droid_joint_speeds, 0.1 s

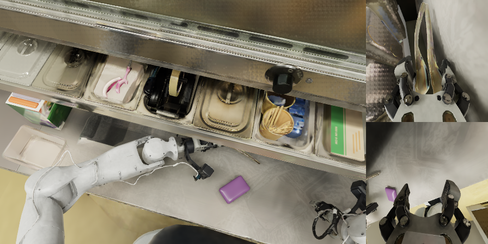R joints -86 48 74 -130 85 31 11, 338 -368 97, 32 -2 -95, -57 -80 -17, 83. L joints 33 -55 -15 -86 131 5 11, 506 -28 56, 46 -87 -20, -1 22 -98, 67. Camera 182 27 864, 41 11 -91, 26 -97 0

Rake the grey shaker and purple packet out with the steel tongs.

[0.00, 0.00, 0.00, 0.00, 0.00, 0.00, 0.00, 0.30, 0.11, 0.18, -0.07, -0.18, -0.02, -0.02, -0.35, 0.76]
